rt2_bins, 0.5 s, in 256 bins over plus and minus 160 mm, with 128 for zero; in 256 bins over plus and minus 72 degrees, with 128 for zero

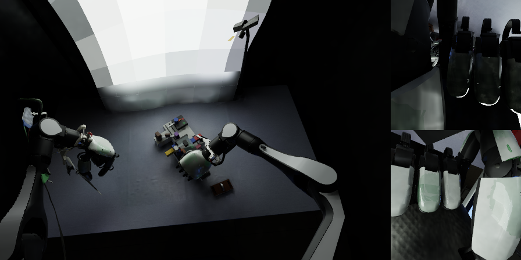R 399 -18 98, -31 -18 -93, 48 -88 0, 4, tips 51 88 62, 56 60 67, 21 75 0, 32 74 -16, 44 72 -32. L 373 337 194, -86 -5 -51, 40 -69 -60, 24, tips 37 -97 67, 39 -52 73, 15 -76 5, 31 -74 -7, 46 -73 -20. Camera 135 9 953, 45 -5 -89, -11 -99 0

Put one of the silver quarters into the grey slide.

0 129 129 121 128 128 128 255 128 128 128 128 128 128 128 128 128 128 128 128 128 128 128 128 128 128 128 128 128 178 128 128 128 128 128 128 128 128 128 128 128 128 128 128 128
